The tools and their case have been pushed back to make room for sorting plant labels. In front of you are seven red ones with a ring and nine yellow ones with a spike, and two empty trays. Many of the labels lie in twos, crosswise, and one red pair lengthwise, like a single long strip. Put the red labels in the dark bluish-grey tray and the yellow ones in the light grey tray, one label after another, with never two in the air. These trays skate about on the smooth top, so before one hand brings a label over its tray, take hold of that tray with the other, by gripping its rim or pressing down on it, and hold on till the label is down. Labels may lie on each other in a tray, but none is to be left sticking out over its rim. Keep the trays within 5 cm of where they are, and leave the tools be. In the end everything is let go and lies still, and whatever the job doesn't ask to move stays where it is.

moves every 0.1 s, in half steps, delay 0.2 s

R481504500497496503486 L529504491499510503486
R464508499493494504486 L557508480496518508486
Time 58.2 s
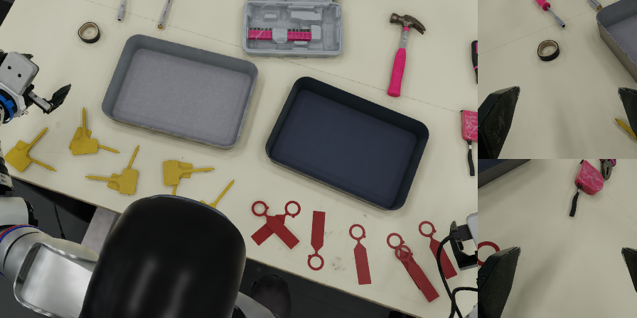C571 R599713297510559580586455523082e557676236 L415712360539551577580522445082e417678284

R459506502495492506493 L565506480496520508492
R452502507498492507485 L572502482498522507485
R447502506496492508486 L576504481498524507486
R440504504494492508492 L581508477496526508492
R458500507497494505500 L558504484495518506500
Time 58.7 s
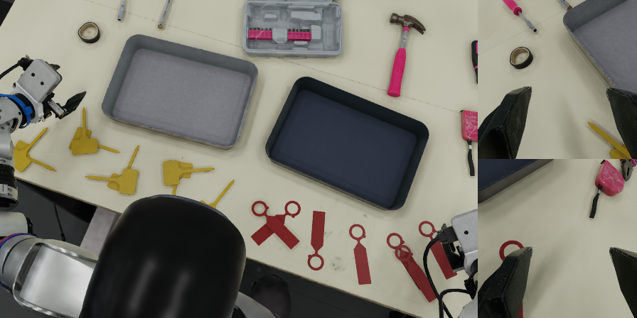C571 R592716296504564577586459530059e555676232 L426714356546555570571524434058e416680280

R458502505497494505486 L557506482496518508485
R453506502495494506486 L564508478496520508486
R442508501494492508493 L578508474495526510492
R457504503496494508500 L555506481496518508500
R456504501496494508500 L555506481496518508492
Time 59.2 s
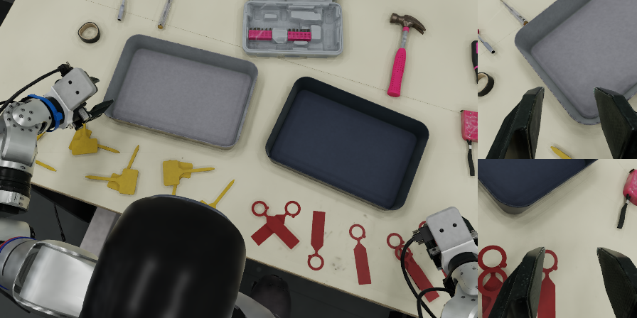C571 R583717296499567574586463536042e554676228 L439715352554559561559525423041e417681278

R449506499494492508500 L565504480498520507492
R439506500492490509500 L580506475496526508500
R456504501495494506500 L557504482497518505500
R456506499494494506500 L557504482495518506500
R449506499494492506500 L564504478496520508500
